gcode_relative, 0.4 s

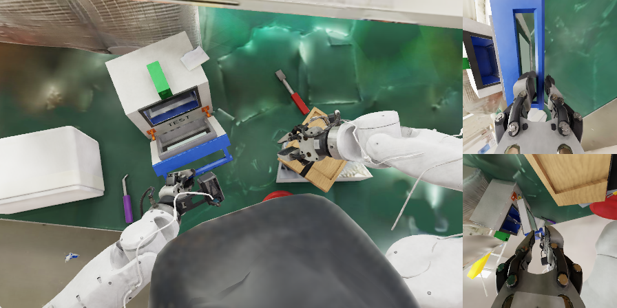R 320 -194 204, 35 57 -74, -93 8 -37, 18. L 334 54 171, 57 -43 -70, -79 -6 -61, 16. Camera 179 -8 1038, 19 -7 -98, -34 -94 0

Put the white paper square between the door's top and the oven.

T1 G91 G1 X44.8 Y14.8 Z8.4 A-0.4 B-11.1 C3.2 S14.7
T2 G91 G1 X0.0 Y0.0 Z0.0 A0.0 B0.0 C0.0 S0.0
